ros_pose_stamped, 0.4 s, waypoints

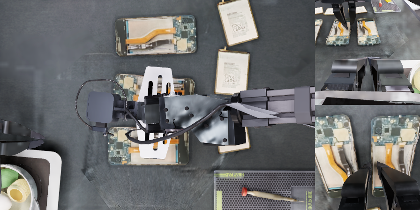R -23 9 18, 0 17 -98, 100 -7 -1, 9. L -68 204 82, -9 -86 -49, -99 11 -1, 0. Camera -26 -17 865, 2 2 -100, 0 -100 -2
right_pose: {position: {x: -0.0228, y: 0.0090, z: 0.0184}, orientation: {x: -0.730, y: -0.678, z: -0.061, w: 0.064}}
right_gripper: {position: 0.0093}
left_pose: {position: {x: -0.0677, y: 0.2042, z: 0.0823}, orientation: {x: 0.576, y: -0.644, z: 0.339, w: 0.371}}
left_gripper: {position: 0.0000}

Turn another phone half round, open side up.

right_pose: {position: {x: -0.0228, y: 0.0091, z: 0.0143}, orientation: {x: -0.730, y: -0.678, z: -0.062, w: 0.065}}
right_gripper: {position: 0.0081}
left_pose: {position: {x: -0.0677, y: 0.2041, z: 0.0822}, orientation: {x: 0.574, y: -0.646, z: 0.336, w: 0.376}}
